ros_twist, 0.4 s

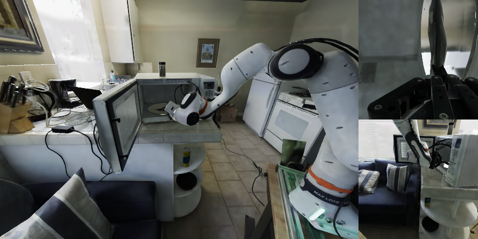R 822 -107 670, 83 -52 -19, -18 8 -98, 3. Camera 323 587 982, 45 -79 -41, -86 -50 2

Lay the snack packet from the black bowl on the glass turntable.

twist: {linear: {x: -0.001, y: -0.001, z: 0.000}, angular: {x: 0.01, y: 0.00, z: 0.00}}
gripper: {position: 0.000}
